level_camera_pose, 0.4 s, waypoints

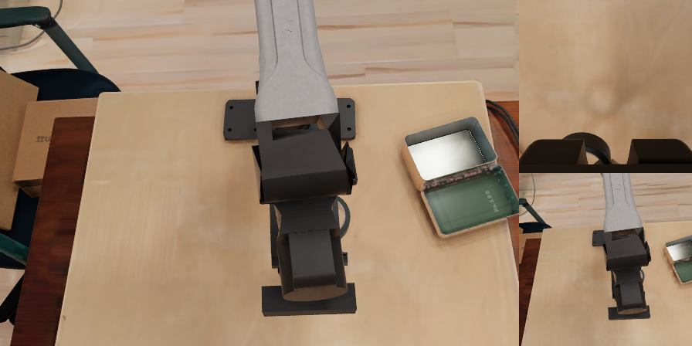R -4 656 260, 0 100 3, -100 0 -1, 8. Camera 745, -8 90 44, 100 9 0
R499664315500600503400500499008

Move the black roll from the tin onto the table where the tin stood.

R468669307501600502400501499000
